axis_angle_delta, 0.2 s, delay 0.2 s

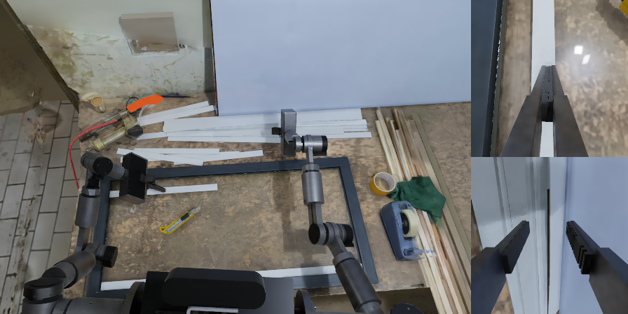R 731 -186 74, 68 5 -73, 72 7 69, 36. L 448 260 39, 6 -55 -83, -99 -12 1, 0. Camera -10 -31 1221, 46 2 -89, 5 -100 0

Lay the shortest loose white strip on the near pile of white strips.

right rotation: 0.29 0.14 -0.95 0.1; gripper: 3.6
left position: 0.4 0.0 0.2; rotation: 0.99 0.10 -0.04 9.7
